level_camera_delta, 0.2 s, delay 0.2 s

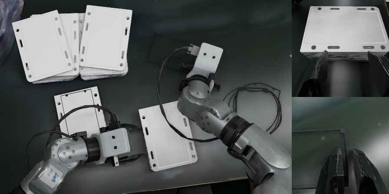R 140 858 223, 24 71 67, 95 -1 -32, 13. L -18 801 29, 82 55 17, 21 -2 -98, 51. Camera 869, 0 99 16, 100 0 0

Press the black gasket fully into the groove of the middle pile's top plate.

R500504497498499499497 L500500500500500500499
